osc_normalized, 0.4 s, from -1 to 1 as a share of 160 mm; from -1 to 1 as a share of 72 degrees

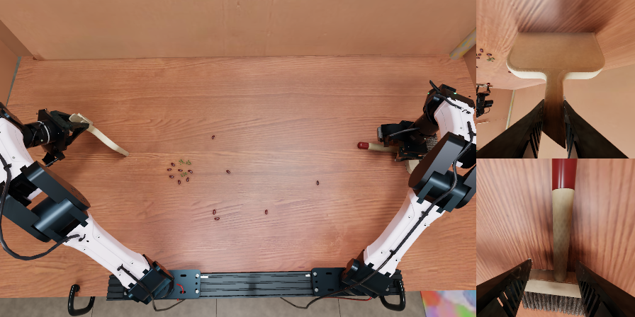R 379 -460 28, -7 3 -100, 99 -14 -7, 65. L 417 476 154, 58 -49 -66, 65 76 1, 26. Camera 20 52 897, 36 -1 -93, -1 -100 0

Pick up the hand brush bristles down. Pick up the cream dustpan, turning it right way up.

[-0.008, 0.017, 0.148, -0.048, 0.026, -0.173, -0.52, -0.089, 0.111, -0.114, -0.053, -0.035, 0.061, 1.00]
